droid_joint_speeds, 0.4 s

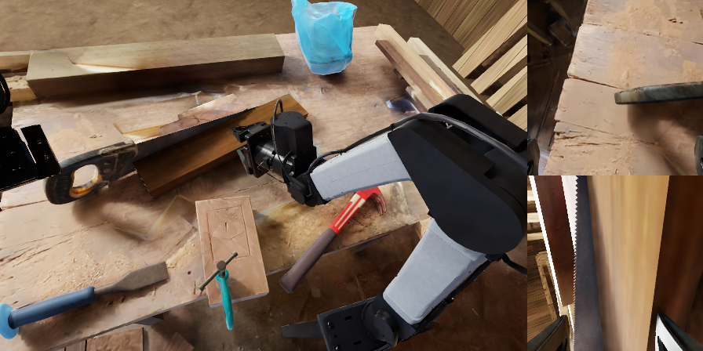R joints 19 108 39 41 -6 89, 426 -113 64, 79 39 -47, -44 -16 -88, 54. L joints -14 78 68 -53 -19 -26, 327 254 201, 50 22 -84, 30 -95 -7, 98. Camera 53 1 567, 46 -24 -85, -26 -96 13

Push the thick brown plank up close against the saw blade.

[0.00, 0.08, 0.13, -0.05, 0.00, 0.00, 0.45, 0.00, -0.01, -0.02, 0.01, 0.00, 0.00, 0.00]
